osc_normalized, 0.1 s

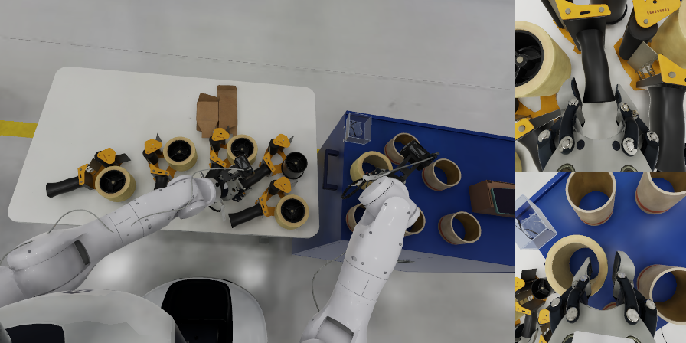R 396 -643 205, 48 -48 -74, -74 -67 -5, 36. L 433 -245 40, 35 -68 -65, -90 -44 -2, 55. Camera 154 -205 934, 34 -8 -94, -3 -100 8

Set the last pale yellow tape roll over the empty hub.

[0.002, 0.004, 0.000, 0.002, -0.006, 0.010, 1.00, 0.000, 0.000, 0.000, 0.000, 0.000, 0.000, 0.76]
